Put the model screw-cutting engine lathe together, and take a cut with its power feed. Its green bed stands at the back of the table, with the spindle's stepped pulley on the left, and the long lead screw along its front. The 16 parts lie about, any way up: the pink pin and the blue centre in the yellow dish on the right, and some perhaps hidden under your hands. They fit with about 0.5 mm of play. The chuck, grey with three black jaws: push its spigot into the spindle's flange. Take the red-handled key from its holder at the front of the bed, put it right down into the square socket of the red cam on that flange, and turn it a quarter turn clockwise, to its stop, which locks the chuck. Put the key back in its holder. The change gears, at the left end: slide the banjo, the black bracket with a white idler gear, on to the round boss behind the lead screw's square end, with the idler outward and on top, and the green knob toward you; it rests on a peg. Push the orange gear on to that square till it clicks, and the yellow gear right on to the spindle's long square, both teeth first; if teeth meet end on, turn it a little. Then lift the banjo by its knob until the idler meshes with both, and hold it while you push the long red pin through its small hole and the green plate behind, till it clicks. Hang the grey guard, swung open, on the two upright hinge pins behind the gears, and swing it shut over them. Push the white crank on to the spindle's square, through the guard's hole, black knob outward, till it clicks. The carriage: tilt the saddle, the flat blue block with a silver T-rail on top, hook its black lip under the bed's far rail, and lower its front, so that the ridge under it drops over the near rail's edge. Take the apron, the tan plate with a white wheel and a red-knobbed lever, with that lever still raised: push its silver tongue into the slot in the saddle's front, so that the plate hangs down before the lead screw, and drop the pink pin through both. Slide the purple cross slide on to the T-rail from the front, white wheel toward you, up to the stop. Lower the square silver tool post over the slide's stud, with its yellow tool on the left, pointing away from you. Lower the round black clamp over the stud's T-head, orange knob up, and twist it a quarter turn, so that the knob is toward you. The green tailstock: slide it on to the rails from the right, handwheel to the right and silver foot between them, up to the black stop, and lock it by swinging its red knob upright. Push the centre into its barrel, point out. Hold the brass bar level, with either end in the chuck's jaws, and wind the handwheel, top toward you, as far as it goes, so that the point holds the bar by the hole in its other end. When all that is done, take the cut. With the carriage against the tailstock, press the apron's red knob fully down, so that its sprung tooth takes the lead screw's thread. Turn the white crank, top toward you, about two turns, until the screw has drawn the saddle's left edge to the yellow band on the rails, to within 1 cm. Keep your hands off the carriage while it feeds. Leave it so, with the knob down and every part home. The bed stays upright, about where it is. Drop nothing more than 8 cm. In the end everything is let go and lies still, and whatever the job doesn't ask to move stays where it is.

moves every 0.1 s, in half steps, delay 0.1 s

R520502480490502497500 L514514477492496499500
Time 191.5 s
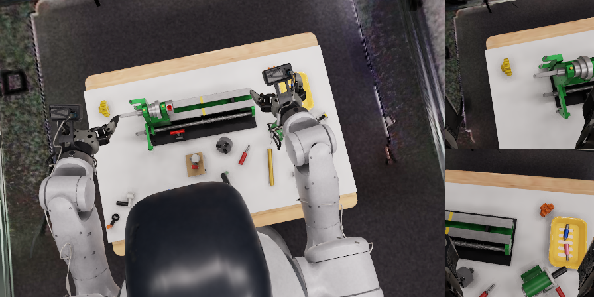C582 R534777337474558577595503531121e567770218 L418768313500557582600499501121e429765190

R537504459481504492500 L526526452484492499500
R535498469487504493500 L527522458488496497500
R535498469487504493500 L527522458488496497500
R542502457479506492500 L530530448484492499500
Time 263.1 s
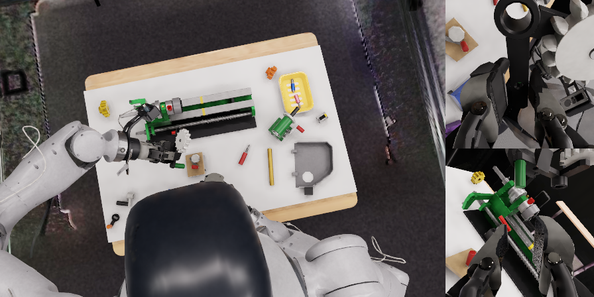C582 R485795275426487566554430546025e593758206 L471786289580559495555423468017e378712236

R474488500e484510503
R488496501e492504501
R496500502
hold
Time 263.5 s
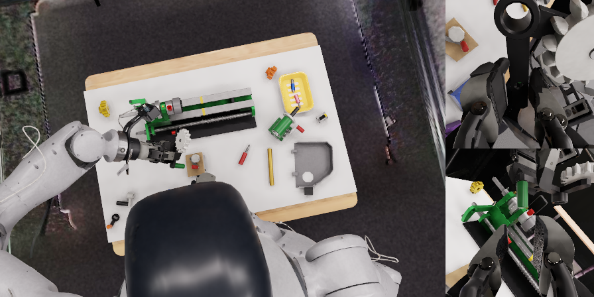C582 R481793274426484566555430545025e590760206 L471786289580559495555423468017e378712236

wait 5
R496498504
R491496507
R489496511
R489496511
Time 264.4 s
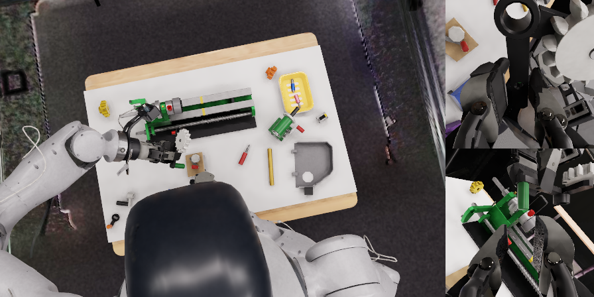C582 R480793276426485566555429545025e589760206 L471786289580559495555423468017e378712236

R493496507
R494498505
R489496507e489504491
R487496509e487506491
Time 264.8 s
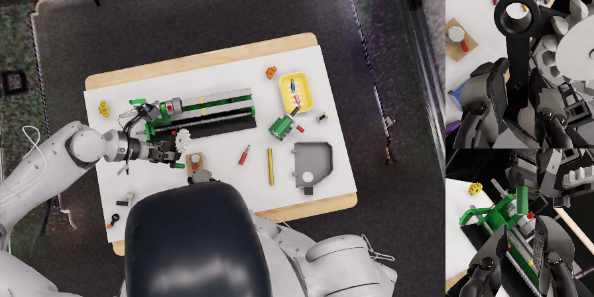C582 R478792277426485566555429545025e588761207 L471786289580559495555423468017e378712236

R491496511
R496498506
R495498508
R491498509
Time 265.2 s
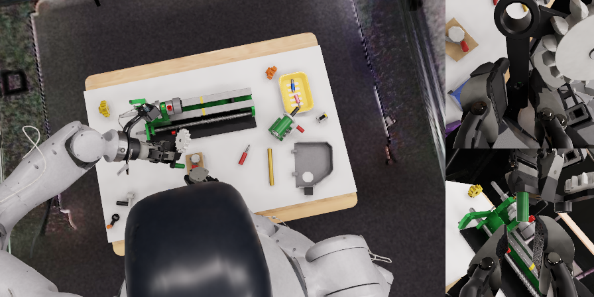C582 R476792278426485566555430545025e585762206 L471786289580559495555423468017e378712236

R489496513
R491496511
R491496509
R489498509
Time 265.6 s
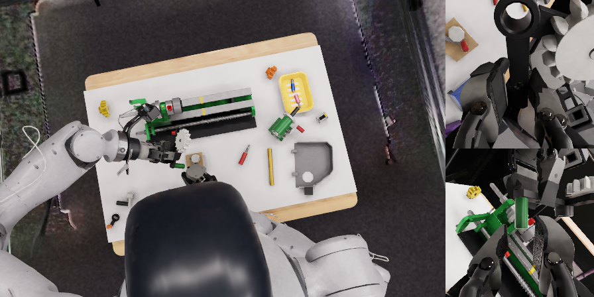C582 R474791280426484566555429545025e584763207 L471786289580559495555423468017e378712236

R489498511
R493498507
R491498507
R489498507
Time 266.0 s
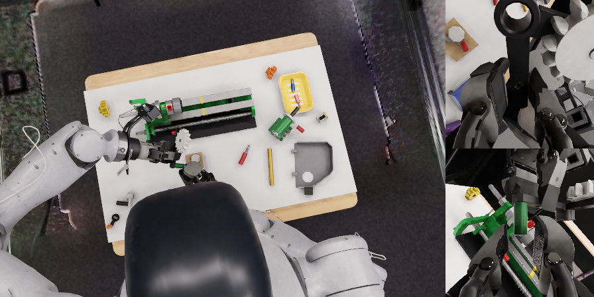C582 R473791282427484566555429545025e582764208 L471786289580559495555423468017e378712236

R494496505
R494498504
R494500504
R494498502
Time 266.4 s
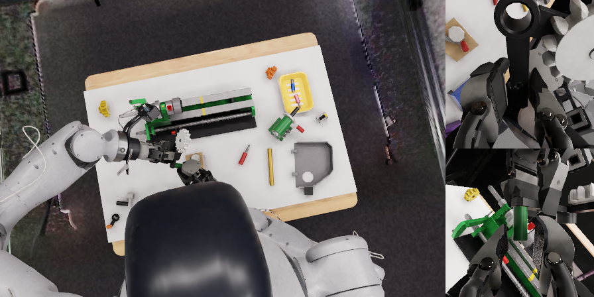C582 R471791284427484566555429544025e581764209 L471786289580559495555423468017e378712236

R498500500
hold
hold
R498500500500500500476
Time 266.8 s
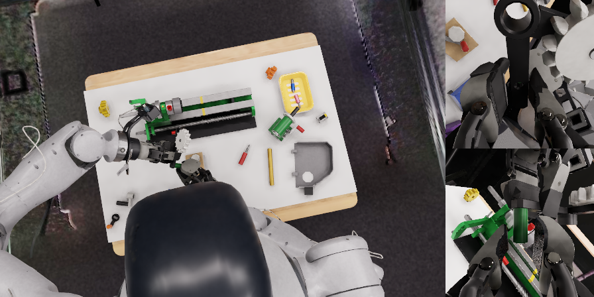C582 R471791284427484566555429544025e581765209 L471787289580559495555423468017e378712236

R498500500500500500475
R500498498500500500487
R500498498500500500487
R500500500500500500487
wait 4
L500500500500500500514
L500500500500500500512
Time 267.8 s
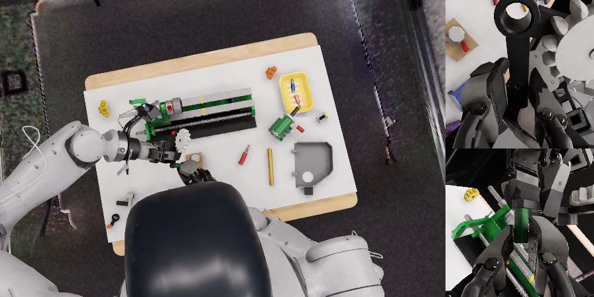C582 R471791284427485566555429544014e581765209 L471786289580559495555423468017e378712236

L500500500500500500510
hold
hold
hold
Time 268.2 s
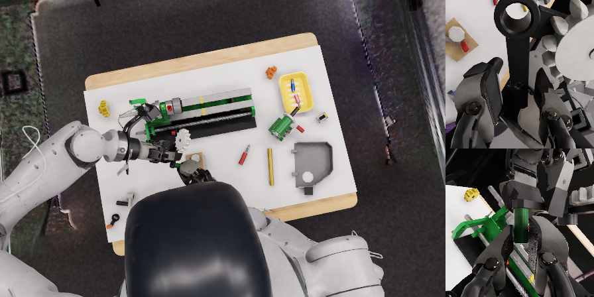C582 R471791284427485566555429544014e581765209 L471786289580559495555423468028e377712235

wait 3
L482486503
L462472503
R492494501496496494490 L445476510500494498500
R482488503493494487490 L441488511496488500500
R473482506495492484490 L437514511490482501500
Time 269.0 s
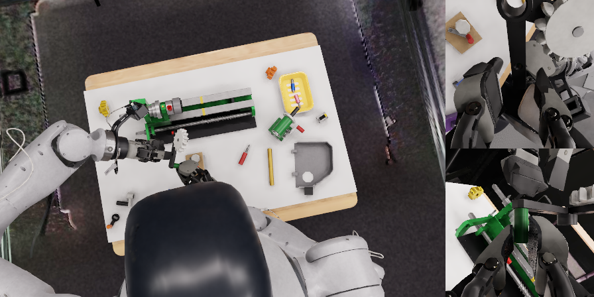C582 R469791284425489565551429547014e581765210 L463783289581559496555422470028e375710232

R467486505495490482490 L439532513490480501500
R465488507493490481490 L437544511488478501500
R477488506497494490490 L461528505492486499500
R473500508499494490490 L463526507492486499500
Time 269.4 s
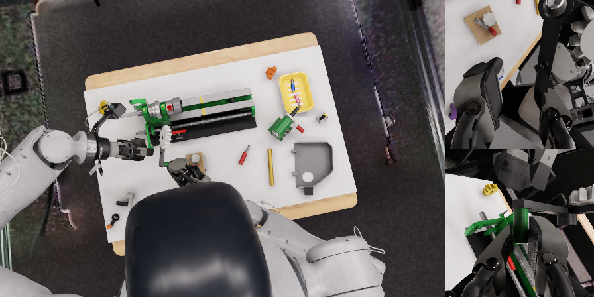C582 R463790285420503560539425554014e582765213 L451788292580559503559421483028e373710228

R459518507493490483490 L451532510488482501500
R451516510493490481490 L437544511486478503500
R469504510497496490490 L461528505492486501500
R467516509497496492490 L462528503492486499500
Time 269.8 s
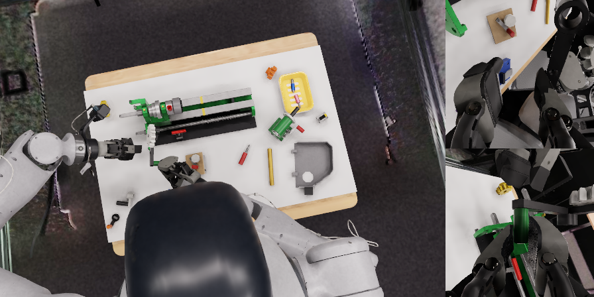C582 R456793286418514555526424559014e578767217 L442794294579560508561421496028e372712226

R455536508493492483490 L451534510490482499500
R447540512491490481490 L437546511488478501500
R467516509497494492490 L463528505492486501500e501516492
R471526510497496492490 L464528503490488501500
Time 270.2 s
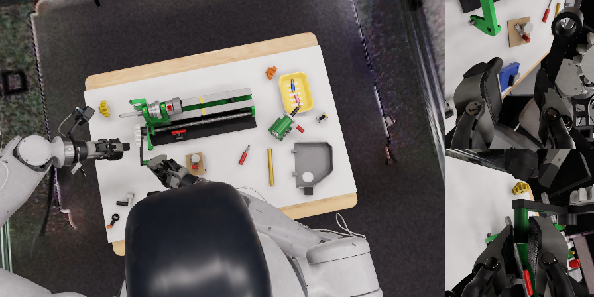C582 R448800287417526549515425564014e571769222 L432801296578561514560421509028e373714225

R463548507493492485490 L453532510490482499500
R455554510493492483490 L439542513488478501500
R471528510497496490490 L463526505492486501500
R475534506497496490490 L478518504496490500500
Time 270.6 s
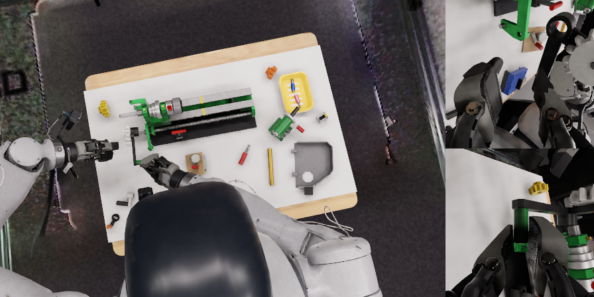C582 R442809288418536544504426568014e564770226 L423807297576563518559422522028e373717225

R474554504495494488490 L477516506496490500500
R471560506495492488490 L471520506494490502500
R480536504497494492490 L482512505496494500500
R488530505496498494490 L484512503496494500500
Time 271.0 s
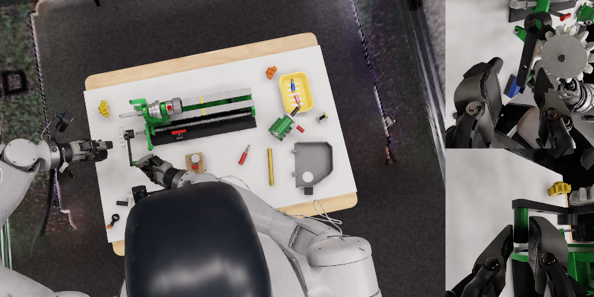C582 R438819289419544539495429570014e558770230 L418811298574563521558423528028e374718225

R492532503496498494490 L482514505496492500500
R494532502496496494490 L482514505496492500500
R494522504 L486510503496494500500
R494518504498498496490 L488508503
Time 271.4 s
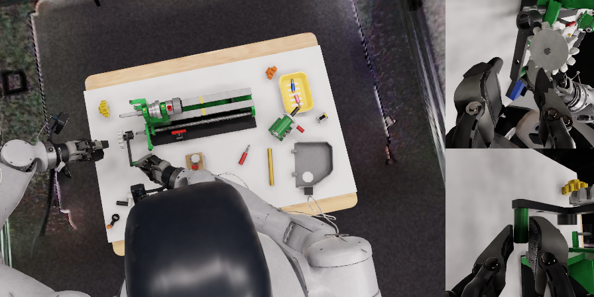C582 R437826289420548536491431571014e555770232 L414813299573564523556424533028e375720226

R496516502 L490506503498496500500
R496506502 L496504502
R498506500
R500508502500498498490
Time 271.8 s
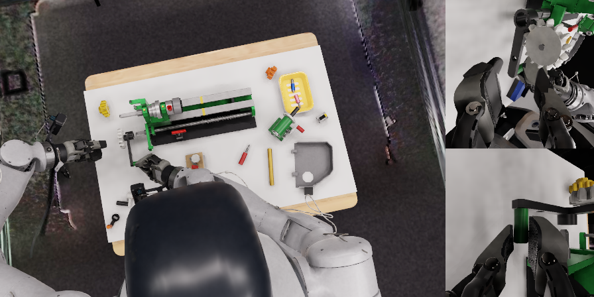C582 R436829290421550536489431572014e553770234 L413814299573564523555424535028e375720226

R502512502
R502510502500500498490
R500506500
hold
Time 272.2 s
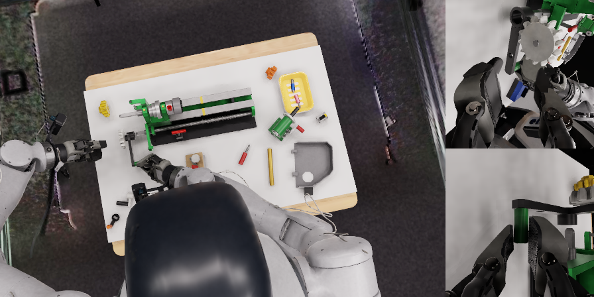C582 R437831290421551535487432572014e553770234 L413814299573564524555424535028e375720226

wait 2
R498498504
R500496506502500498490
R504496506
R504496504
R508498505
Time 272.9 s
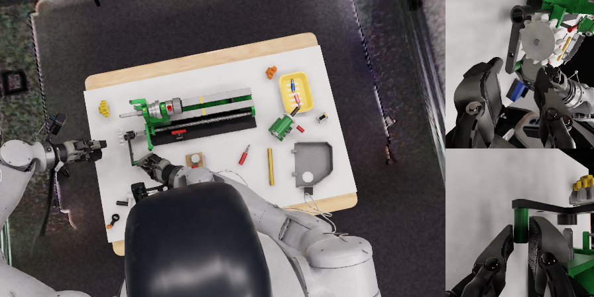C582 R437831291422552535487431571014e553769234 L413814299573564524555424535028e375720226

R512500503
R512500503
R512500503
R514500503
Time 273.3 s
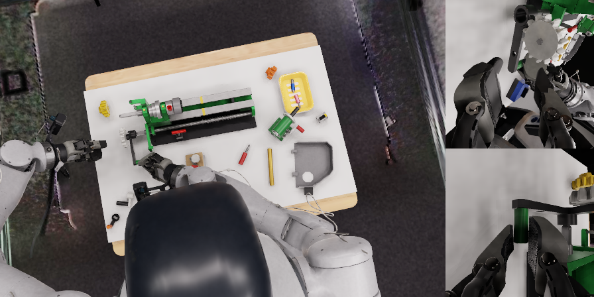C582 R438830291422552535486431571014e554769235 L413814299573564524555424535028e375720226

R516500503
R518502503
R518502503
R514500503
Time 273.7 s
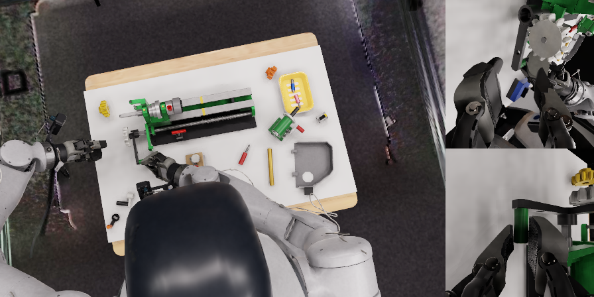C582 R441830292422552535486431571014e556770234 L413814299573564524555424535028e375720226

R514500503
R516500503
R514502503
R514502503
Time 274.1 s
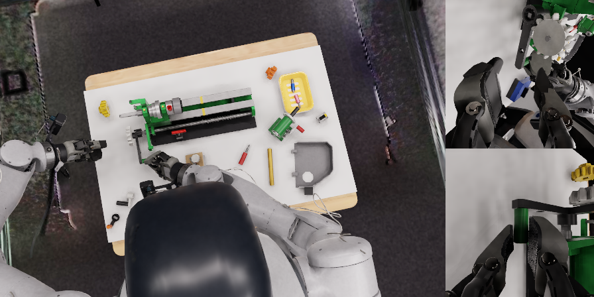C582 R443830292422552535486431571014e558769234 L413814299573564524555424535028e375720226

R516500501
R516500503
R514502503
R516500503
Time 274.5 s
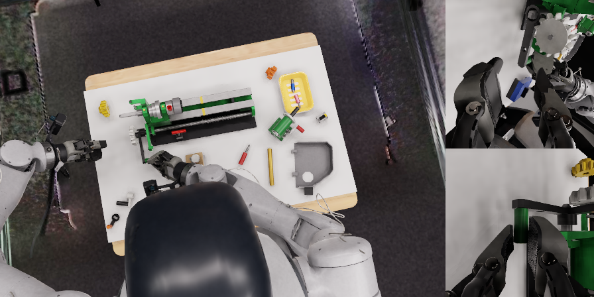C582 R446830292422552535486431571014e560769234 L413814299573564524555424535028e375720226

R514500503
R516500503
R516500503
R512500503
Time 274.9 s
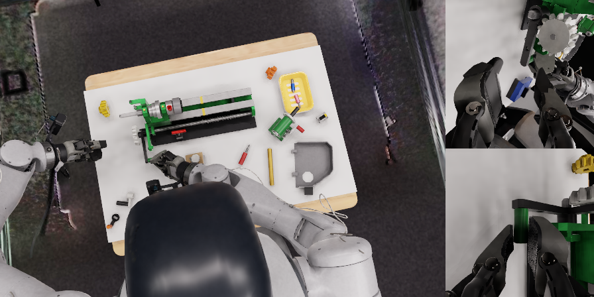C582 R448830293422552535486431571014e562769234 L413814299573564524555424535028e375720226

R508500503
R508500503
R510500503
R510500503
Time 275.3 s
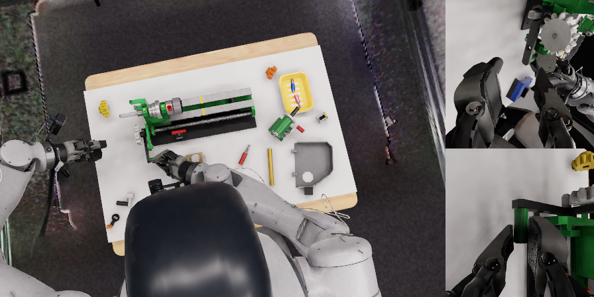C582 R449830293422552535486431571014e563769234 L413814299573564524555424535028e375720226

R510500503
R510500503
R508500503
R506500502
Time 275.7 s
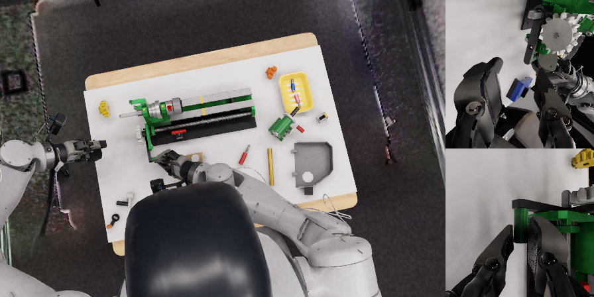C582 R450830293422552535486431571014e564769234 L413814299573564524555424535028e375720226

R504500502
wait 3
R502500500500502500514
R502500500500502500508
R502502500500500500505
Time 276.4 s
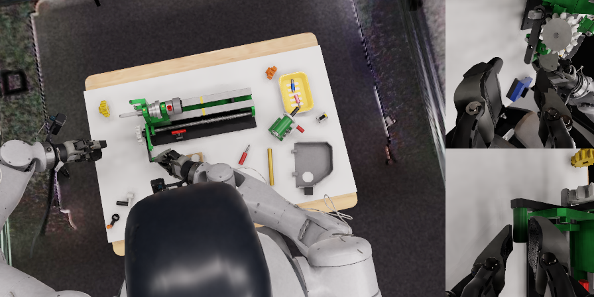C582 R451830293422551536487431571019e564769233 L413814299573564524555424535028e375720226

hold
hold
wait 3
R517488491
R535476483
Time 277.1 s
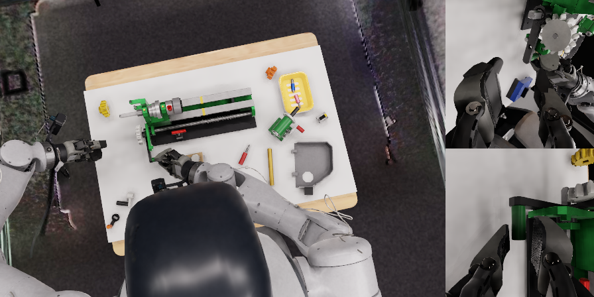C582 R452830293422551536487431571022e566769233 L413814299573564524555424535028e375720226

R547464486498504500500
R551458492496508498500
R559446519490518497500
R569440542486526497500
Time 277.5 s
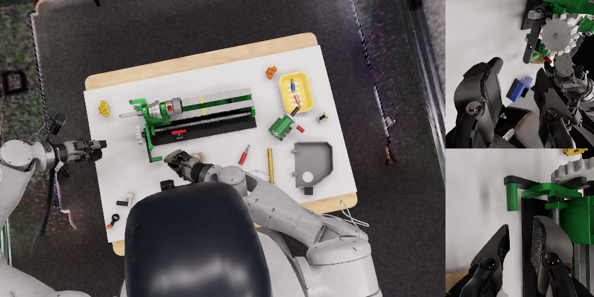C582 R461823292424553538490433574022e574768229 L413814299573564524555424535028e375720226

R566450549490524499500
R559466543492518499500
R559478539492516497500
R534484525496510500500
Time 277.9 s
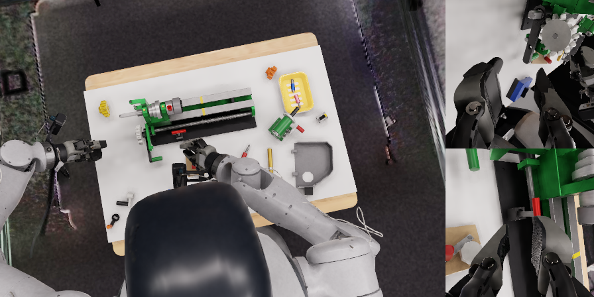C582 R474814301432558544501440580022e580766226 L413814299573564524555424535028e375720226

R536490525496508500500
R548490532492512497500
R562486547492516495500
R534490527496508500500
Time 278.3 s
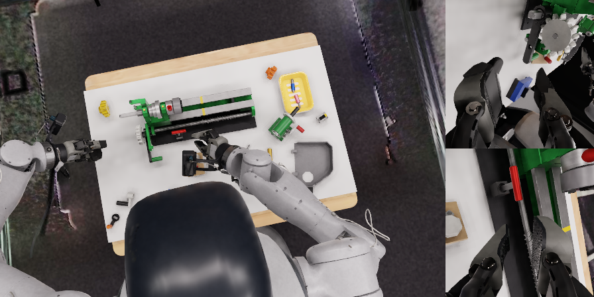C582 R483812307436561547507444582022e582765226 L413814299573564524555424535028e375720226

R536494527498508500500
R550496532494510500500
R563494543492514497500
R538496527496508498500
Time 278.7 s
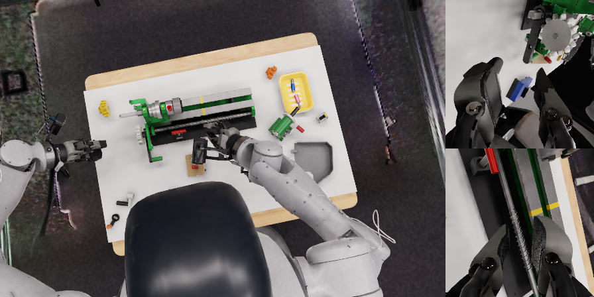C582 R492811314440563549512447584022e584764226 L413814299573564524555424535028e375720226

R536494527498508498500
R549496536494510498500
R562496547494514498500
R538496531498510498500
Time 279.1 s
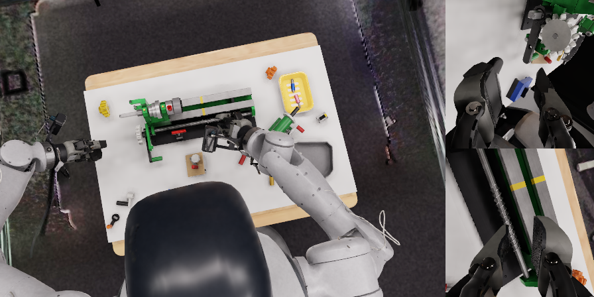C582 R501810320444566550518450585022e586764227 L413814299573564524555424535028e375720226

R538498529496508498500
R549500536494510500500
R564498549494514498500
R540500527496508498500
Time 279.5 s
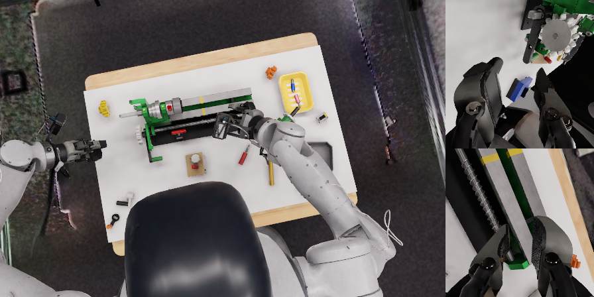C582 R510810327448568552523453585022e587763229 L413814299573564524555424535028e375720226

R538498529496508498500
R549504536494512498500
R564502549494516498500
R538500529496508500500
